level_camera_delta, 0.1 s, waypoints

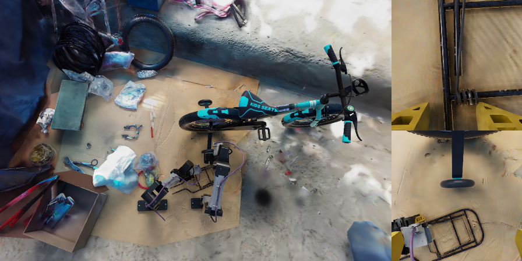R 214 1394 300, -4 89 45, 100 1 5, 93. L 92 1685 236, 49 85 16, 32 0 -95, 36. Camera 1699, 6 95 31, 100 -7 0

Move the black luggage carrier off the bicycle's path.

R500500500 L488479496500499501499
